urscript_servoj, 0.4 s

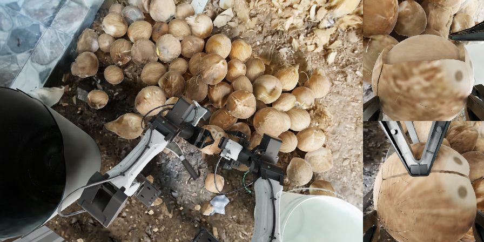R joints 20 108 76 -41 -47 -81, 331 43 249, -6 76 -65, 96 23 18, 92. L joints 2 83 53 -38 39 -14, 311 115 258, 32 -62 -72, 1 -76 65, 81. Camera 200 129 1099, 12 10 -99, 63 -78 0
servoj([0.3513, 1.8913, 1.3327, -0.7125, -0.8250, -1.4066]) # right
rq_move(17) # right
servoj([0.0358, 1.4499, 0.9239, -0.6574, 0.6768, -0.2391]) # left
rq_move(44) # left

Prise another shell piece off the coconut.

servoj([0.3540, 1.8955, 1.3332, -0.7171, -0.8264, -1.4052]) # right
rq_move(85) # right
servoj([0.0326, 1.4498, 0.9250, -0.6589, 0.6767, -0.2385]) # left
rq_move(152) # left
